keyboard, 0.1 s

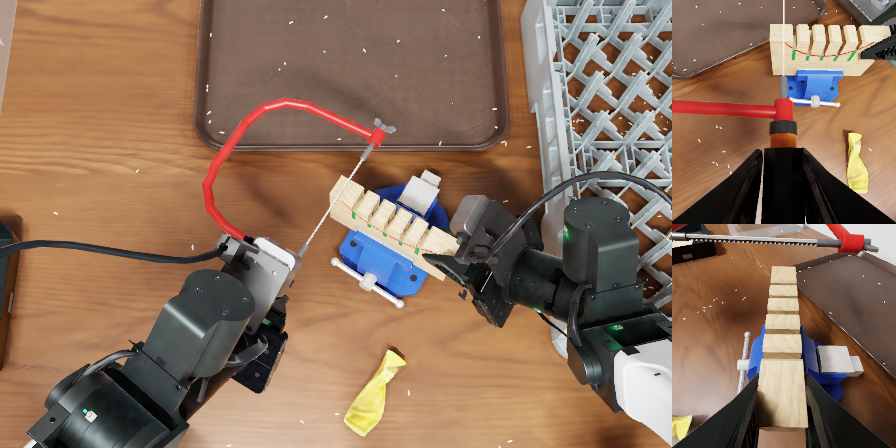R 108 782 250, -75 47 46, 52 -1 86, 27. L -72 730 181, 37 72 59, 86 -2 -52, 24. Camera 897, -1 94 34, 100 1 0

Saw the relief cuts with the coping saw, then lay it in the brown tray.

R> x27 L> d1 r7 w5 k1 e1 j1 x24
